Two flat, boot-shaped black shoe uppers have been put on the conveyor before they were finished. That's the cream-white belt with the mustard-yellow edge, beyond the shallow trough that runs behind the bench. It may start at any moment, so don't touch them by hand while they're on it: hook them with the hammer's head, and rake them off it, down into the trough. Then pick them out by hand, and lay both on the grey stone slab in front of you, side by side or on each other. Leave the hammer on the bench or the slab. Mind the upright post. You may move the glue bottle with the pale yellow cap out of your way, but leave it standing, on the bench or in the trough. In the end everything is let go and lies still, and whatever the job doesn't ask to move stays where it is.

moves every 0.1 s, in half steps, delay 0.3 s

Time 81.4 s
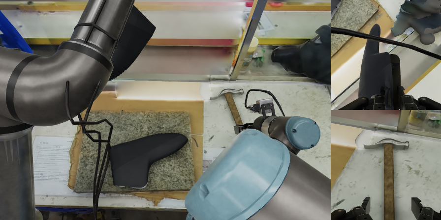C559 R577697352492586551598498519071 L466634429500600500423500564023

L434510463500398500490
L436510463500398500490
L438510462500400500490
L440512462500404500490
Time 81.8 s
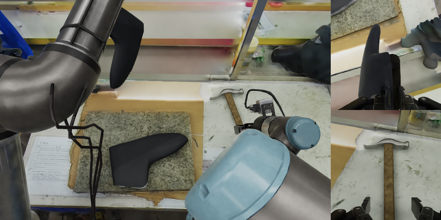C559 R577697352492586551598498519071 L457635425500600500402500520023

L442512462500408500490
L446512463500412500490
L450512465500418500490
L454510466500422500490
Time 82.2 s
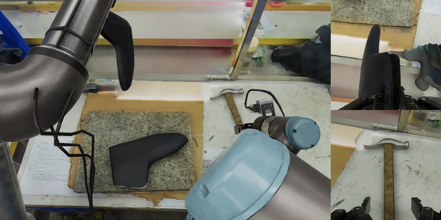C559 R577697352492586551598498519071 L450636421500600500401500484023

L458510468500430500490
L463510471500436500490
L467508475500446500490
L473508478500454500490
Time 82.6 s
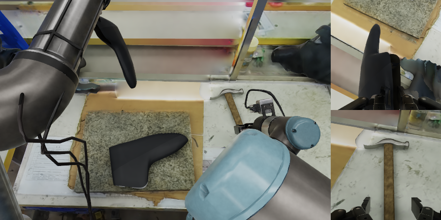C559 R577697352492586551598498519071 L444638417500600500413499451023

L478506483500464500490
L485504488500474500490
L491502491500484500490
L495502495500490500490
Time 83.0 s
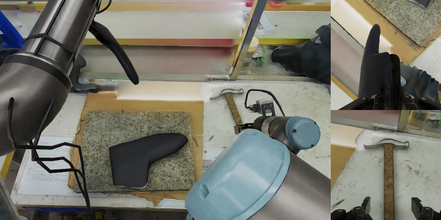C559 R577697352492586551598498519071 L440639414500600500428499430023

L497502496
L498502498
hold
hold
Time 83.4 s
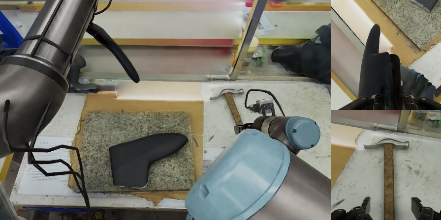C559 R577697352492586551598498519071 L439639413500600500433499426023

hold
hold
L500500498
L503506492502500498490
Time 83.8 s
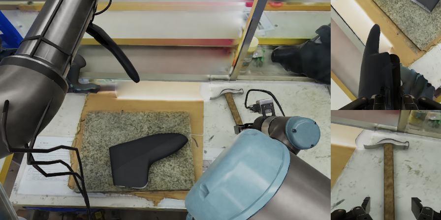C559 R577697352492586551598498519071 L439639413500600500434499425023

L506514485504498499490
L510524473506496497490
L513534461506492497490
L517546446508490497490
L519558430511488495490
L519568416513488496490
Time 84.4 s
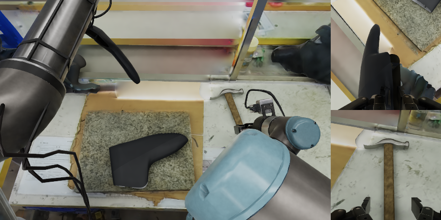C559 R577697352492586551598498519071 L439641411500600501434501425023

L519580400513486494490
L517590383515484494490
L517600369515484492490
L513606354515484492490
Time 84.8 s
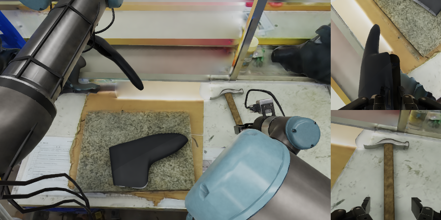C559 R577697352492586551598498519071 L441647403502600505438505422023

L510614344515482490490
L508618334515482490490
L503620327516482488490
L499622324516484488490
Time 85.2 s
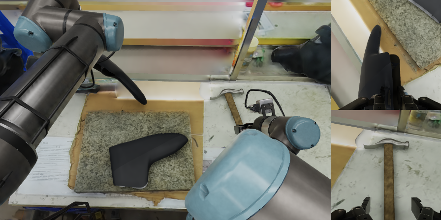C559 R577697352492586551598498519071 L442658388504599512444512418023

L495620324514484488490
L493616328513486490490
L492610333511486489490
L490602345511488491490
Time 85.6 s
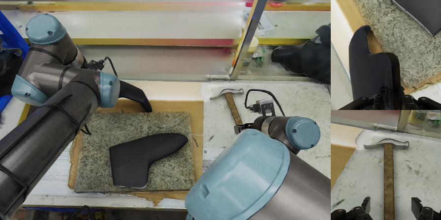C559 R577697352492586551598498519071 L443674365508598520452521415023

L488590359509488491490
L488578379507490491490
L491562402507492493490
L493546429505494495490
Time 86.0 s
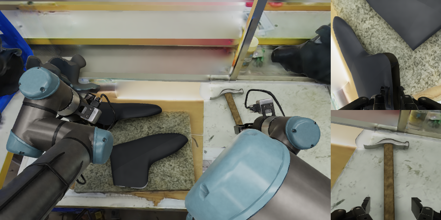C559 R577697352492586551598498519071 L441686348510596524457526414022

L496530455
L499518474
L500510486
L501506494
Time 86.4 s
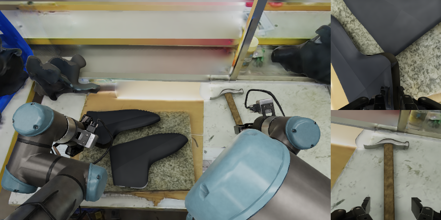C559 R577697352492586551598498519071 L440694335512595528462531413022

L501504496
hold
hold
hold
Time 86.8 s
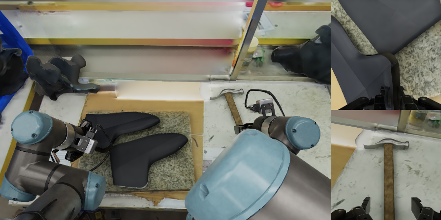C559 R577697352492586551598498519071 L440695333512595529462531413022

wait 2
L500500500500502500540
L500498500500500500540
L500488500500500500540
L498476498500500500540
L498464498500500500540
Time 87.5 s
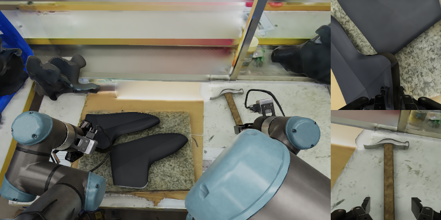C559 R577697352492586551598498519071 L440695333513595528462531413022

L498456498500500500526
L498452498500500500511
L496452497502500500508
L496450497
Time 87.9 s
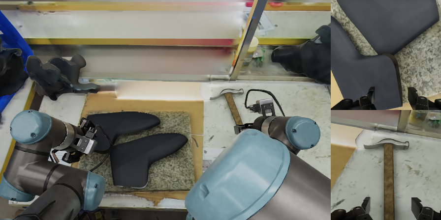C559 R577697352492586551598498519071 L440694332513595528462530413060

L496450497
L496450497
L496450497
L497450496
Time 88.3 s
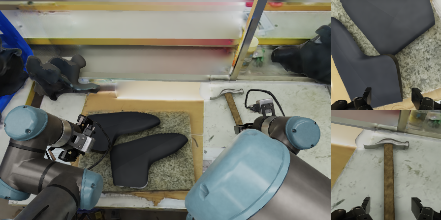C559 R577697352492586551598498519071 L440688332513595528461530413069

L497450496
L497450496
L496448497
L496460497
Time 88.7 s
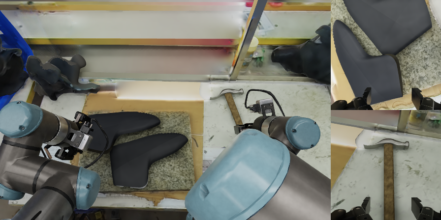C559 R577697352492586551598498519071 L440683331513595528461531413070

L496470499
L496482501
L498488502
L498492502
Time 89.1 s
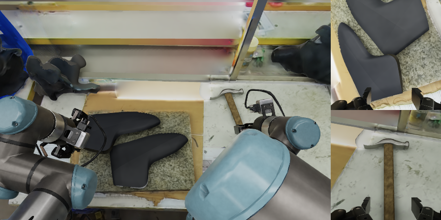C559 R577697352492586551598498519071 L439678330513595528461531413070

L498494502
L498496502
hold
hold
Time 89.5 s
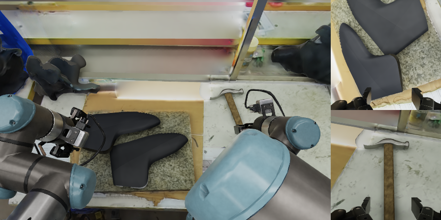C559 R577697352492586551598498519071 L439676330513595528461531413070

hold
hold
hold
hold
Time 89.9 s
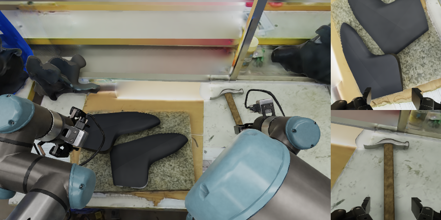C559 R577697352492586551598498519071 L439676330512595528462531413070

hold
hold
hold
hold
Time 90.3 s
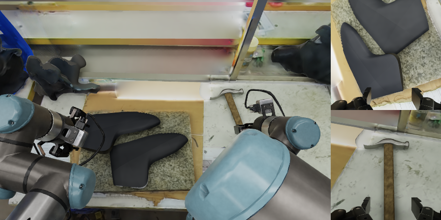C559 R577697352492586551598498519071 L439676331512595529462531413070

hold
hold
hold
hold
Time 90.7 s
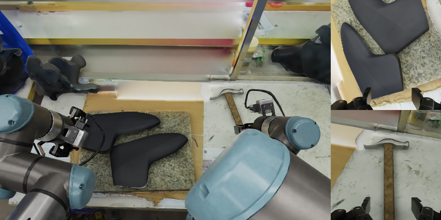C559 R577697352492586551598498519071 L439676331512595529462531413070

hold
hold
hold
hold
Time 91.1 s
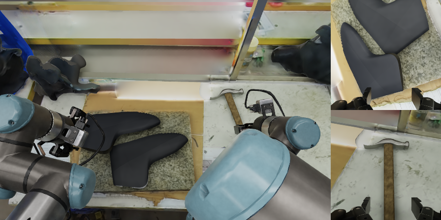C559 R577697352492586551598498519071 L439676331512595529462531413070

done
